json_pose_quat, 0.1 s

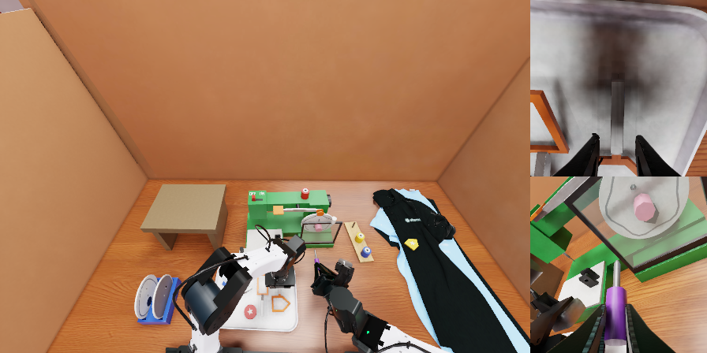R 248 -96 136, 92 25 -31, 4 -82 -58, 15. L 222 36 31, -4 0 -100, 5 -100 0, 27. Camera -41 52 863, 70 5 -71, 3 -100 -3
{"right": {"position": [0.248, -0.096, 0.136], "rotation": [0.262, -0.793, 0.152, -0.528], "gripper": 0.015}, "left": {"position": [0.222, 0.036, 0.031], "rotation": [0.001, 1.000, 0.023, -0.022], "gripper": 0.027}}

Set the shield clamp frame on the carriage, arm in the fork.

{"right": {"rotation": [0.262, -0.793, 0.151, -0.528], "gripper": 0.000}, "left": {"position": [0.220, 0.037, 0.030], "rotation": [0.001, 0.999, 0.023, -0.026], "gripper": 0.000}}
